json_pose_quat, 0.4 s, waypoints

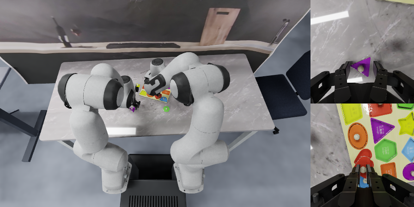R 491 -43 58, 0 -1 -100, 86 -51 1, 12. L 399 146 24, 0 1 -100, -20 -98 -1, 45. Camera -198 -43 1121, 49 2 -87, -1 -100 -2
{"right": {"position": [0.491, -0.043, 0.058], "rotation": [0.003, 0.870, 0.494, -0.001], "gripper": 0.012}, "left": {"position": [0.399, 0.146, 0.024], "rotation": [0.003, -0.995, 0.100, 0.000], "gripper": 0.045}}

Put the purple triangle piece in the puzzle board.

{"right": {"position": [0.496, -0.040, 0.036], "rotation": [0.003, 0.867, 0.499, -0.001], "gripper": 0.000}, "left": {"position": [0.393, 0.147, 0.025], "rotation": [-0.002, -0.995, 0.100, 0.001]}}
